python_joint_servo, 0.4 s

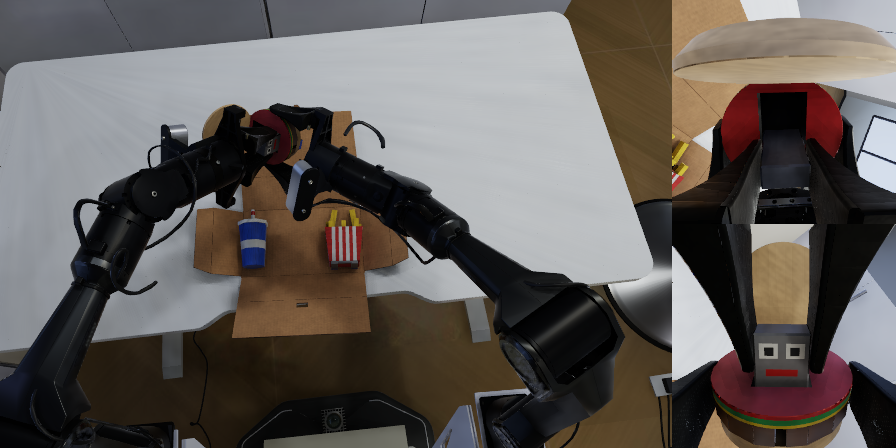R joints 29 102 -65 -46 -33 -16, 416 47 214, 61 78 -13, 52 -27 81, 82. L joints -19 87 -74 -43 34 -50, 398 63 231, 61 -57 -56, 51 -26 82, 28. Camera 31 -22 854, 36 -2 -93, -7 -100 -1
right.servo_j([0.511, 1.783, -1.143, -0.806, -0.582, -0.286])
right.gripper.move(0.082)
left.servo_j([-0.329, 1.518, -1.296, -0.753, 0.588, -0.876])
left.gripper.move(0.028)

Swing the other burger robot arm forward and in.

right.servo_j([0.510, 1.789, -1.145, -0.791, -0.578, -0.298])
right.gripper.move(0.041)
left.servo_j([-0.325, 1.521, -1.303, -0.757, 0.603, -0.872])
left.gripper.move(0.046)
